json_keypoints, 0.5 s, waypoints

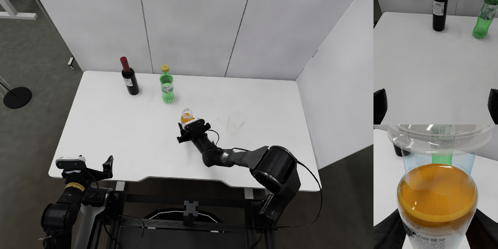R 323 16 139, 79 49 -37, 53 -85 -2, 53. L 107 312 240, 85 1 -53, 5 -100 5, 99. Camera -102 -1 940, 46 2 -89, 7 -100 2
{"right": {"points": [228.3, -43.3, 183.7, 303.5, 46.9, 140.0, 341.8, -14.9, 138.8]}, "left": {"points": [5.7, 310.0, 303.5, 110.0, 252.2, 242.4, 104.4, 371.4, 236.8]}}

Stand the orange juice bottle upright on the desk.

{"right": {"points": [283.5, -71.6, 172.2, 393.6, -34.1, 126.7, 395.1, -103.4, 126.0]}}
